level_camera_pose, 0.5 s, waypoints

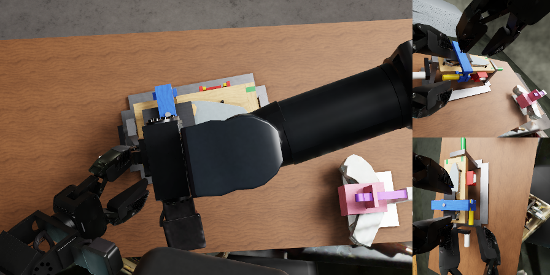R -57 827 154, -4 97 24, -98 0 -19, 48. L -114 871 121, 61 52 60, 13 68 -72, 49. Camera 1266, 0 98 20, 100 0 0
R486707289496597524402500481048 L472718280561552560513568428049

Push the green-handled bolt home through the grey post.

R486705289496597524402500481050 L471718280561552560513568428049
